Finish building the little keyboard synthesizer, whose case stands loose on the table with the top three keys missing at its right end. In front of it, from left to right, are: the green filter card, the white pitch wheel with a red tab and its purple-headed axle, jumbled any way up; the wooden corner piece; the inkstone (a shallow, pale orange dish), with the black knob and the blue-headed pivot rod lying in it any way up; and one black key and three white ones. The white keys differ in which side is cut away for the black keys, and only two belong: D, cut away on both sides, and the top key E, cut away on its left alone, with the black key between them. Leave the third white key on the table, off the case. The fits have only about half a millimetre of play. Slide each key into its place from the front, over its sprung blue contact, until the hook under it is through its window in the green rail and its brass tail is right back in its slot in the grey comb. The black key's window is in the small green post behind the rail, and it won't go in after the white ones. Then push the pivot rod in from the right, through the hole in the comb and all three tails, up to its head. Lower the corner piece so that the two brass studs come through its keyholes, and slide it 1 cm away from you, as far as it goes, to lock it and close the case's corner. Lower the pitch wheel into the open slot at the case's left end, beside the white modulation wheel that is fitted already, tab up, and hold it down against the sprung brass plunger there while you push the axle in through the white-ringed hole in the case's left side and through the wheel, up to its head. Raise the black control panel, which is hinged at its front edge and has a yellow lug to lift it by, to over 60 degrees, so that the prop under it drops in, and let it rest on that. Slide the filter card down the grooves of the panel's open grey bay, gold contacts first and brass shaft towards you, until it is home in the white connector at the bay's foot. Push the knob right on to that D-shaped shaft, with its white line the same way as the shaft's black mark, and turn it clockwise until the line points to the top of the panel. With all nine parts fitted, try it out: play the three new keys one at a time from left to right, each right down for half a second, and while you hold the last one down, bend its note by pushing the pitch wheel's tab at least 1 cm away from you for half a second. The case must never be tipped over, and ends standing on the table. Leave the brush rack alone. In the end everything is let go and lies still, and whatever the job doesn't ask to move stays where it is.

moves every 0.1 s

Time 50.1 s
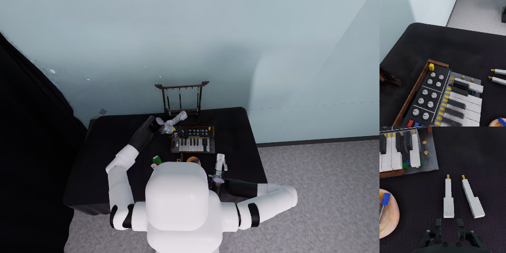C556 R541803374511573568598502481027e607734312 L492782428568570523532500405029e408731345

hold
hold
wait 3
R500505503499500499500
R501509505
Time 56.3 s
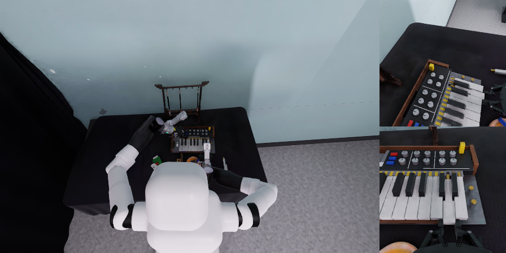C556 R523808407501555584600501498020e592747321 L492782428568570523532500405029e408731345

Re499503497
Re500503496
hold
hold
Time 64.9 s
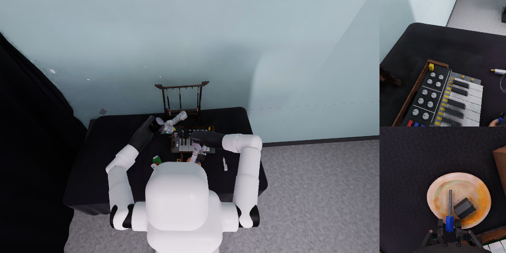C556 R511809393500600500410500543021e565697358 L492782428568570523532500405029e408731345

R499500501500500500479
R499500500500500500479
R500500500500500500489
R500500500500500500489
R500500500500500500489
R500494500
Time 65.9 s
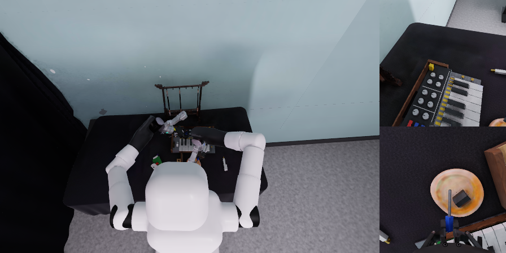C556 R511799394499600501411499545012e568691356 L492782428568570523532500405029e408731345

R514481519511511507490
R520493519511513507490
R520497519511513507490e532505488
R520500518511513507490e530508487
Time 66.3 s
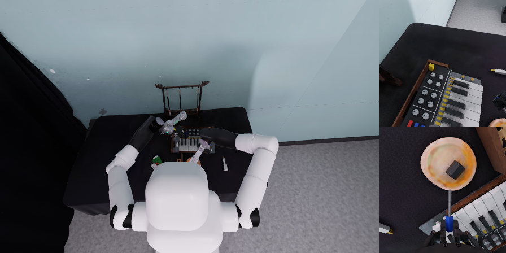C556 R519795403491598519421481559012e580689351 L492782428568570523532500405029e408731345

R519501516510514508490
R519501516510513508490
R520501517510513508490
R521502517509512509490
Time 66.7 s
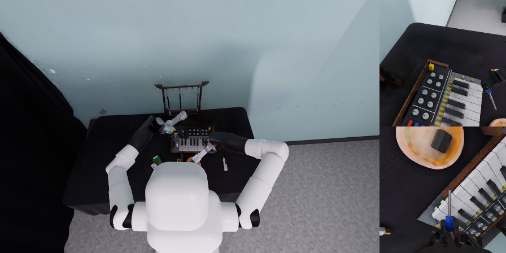C556 R526795410485592537437462568012e590693346 L492782428568570523532500405029e408731345

R520502517509512509490
R520502518509513510490
R519502517509512511490
R521502517509512511490
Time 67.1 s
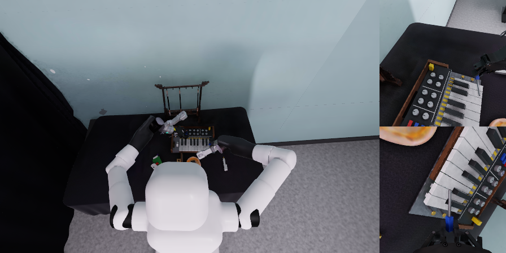C556 R534795418479582553456444570012e598698340 L492782428568570523532500405029e408731345

R521502517509511511490
R520502517509511511490
R521503517508511512490
R521503517508511513490
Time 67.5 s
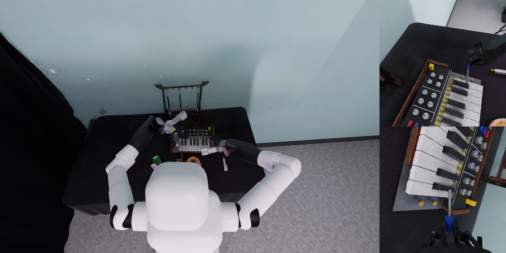C556 R541795426475570567477428566012e603704334 L492782428568570523532500405029e408731345

R522503518509511512490
R521509517508510511490
R518514514507508510490
R514513509504506507490
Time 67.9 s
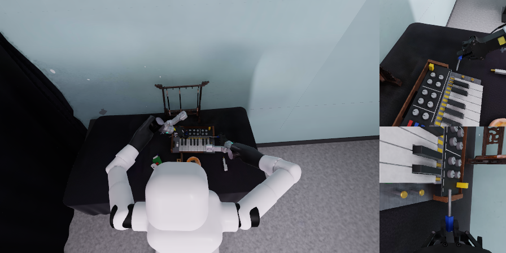C556 R549798433475557578497419558012e604711332 L492782428568570523532500405029e408731345

R506514503501503503490
R501513502
R499513500
R500510500e498510499
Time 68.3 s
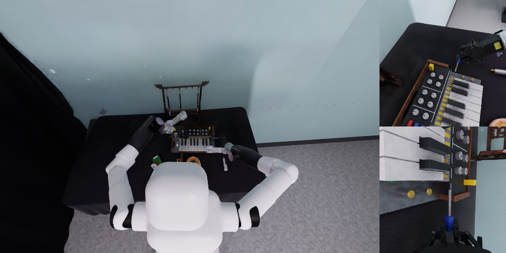C556 R550803433475556579499418558012e603714332 L492782428568570523532500405029e408731345

R500508501e499509499
R501508500
R500507500500500501490
R497504501
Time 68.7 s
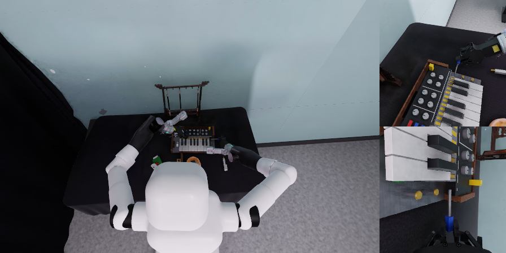C556 R550806433475556579500418558012e602717332 L492782428568570523532500405029e408731345

R495501501
R496499501
R499499501
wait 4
R496499502
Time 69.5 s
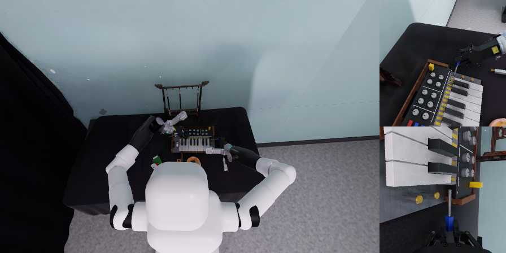C556 R549806433475556579500418558012e602717333 L492782428568570523532500405029e408731345

R492499503
R493500501
R498500500
hold
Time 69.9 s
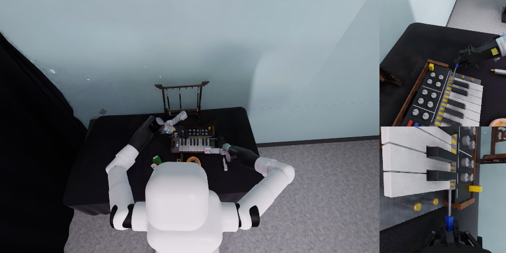C556 R547806434475556579500418558012e601718334 L492782428568570523532500405029e408731345

R500500499
R499500500
R500501500
R500501501
R499500502
R499499501
R499498500
R499498500
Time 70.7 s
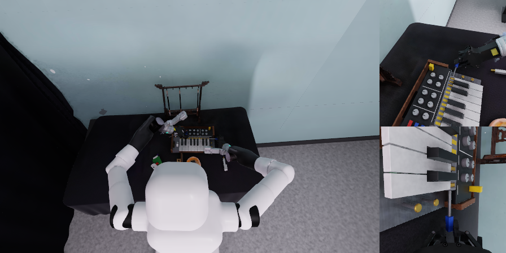C556 R547806434475556579500418558012e601718334 L492782428568570523532500405029e408731345

R499498499
R499499499
R499500499
R497500500
R495500501
